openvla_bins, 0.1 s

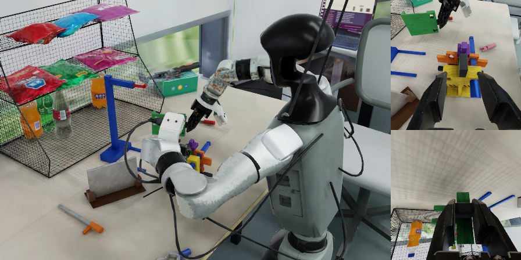R -21 -11 1341, -52 76 40, -9 41 -91, 22. L -35 51 1080, 30 5 95, 94 15 -30, 39. Camera 710, 0 -87 -49

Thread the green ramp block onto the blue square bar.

128 129 127 123 132 132 0 128 132 124 129 128 128 138
